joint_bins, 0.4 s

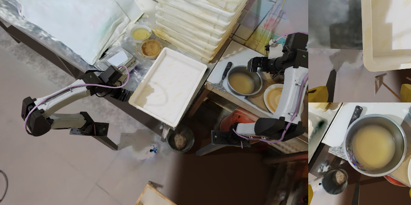R joints -13 76 96 -83 -6 -11, 274 -447 311, 47 -1 -88, -1 -100 0, 94. L joints -45 64 50 -53 4 -22, 169 215 145, 23 -33 -92, -43 -88 21, 69. Camera -223 24 1003, 38 2 -92, 7 -100 1

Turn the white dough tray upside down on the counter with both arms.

139 124 120 127 132 137 255 117 156 115 169 123 116 184
